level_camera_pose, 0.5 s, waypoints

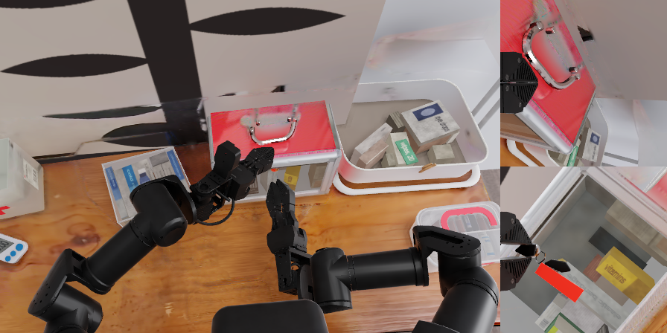R 62 1026 479, -12 2 99, -77 64 -10, 15. L 36 965 542, 57 43 70, 78 0 -63, 0. Camera 1231, -1 89 46, 100 1 0
R515756370488502599423564490015 L509741385557543570578500437000

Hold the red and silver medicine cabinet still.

R515756375488501599423563490000 L507748384554548569578500438000
